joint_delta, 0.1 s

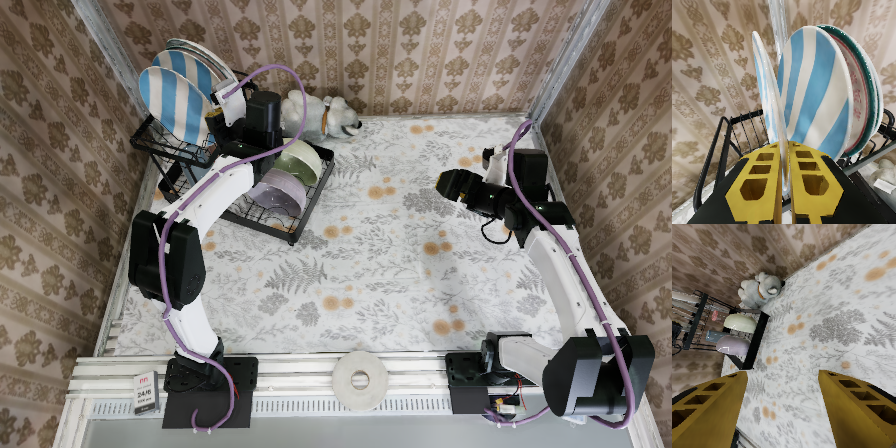R joints 1 65 54 -29 -28 26, 330 -225 229, 66 47 -59, 2 -79 -61, 69. L joints -21 104 85 -5 -70 -15, 486 288 304, 64 76 -15, 75 -65 -13, 5. Camera -162 8 948, 50 2 -87, -1 -100 -3

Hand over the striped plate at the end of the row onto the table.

R501499565406382582499 L499485488599486582495
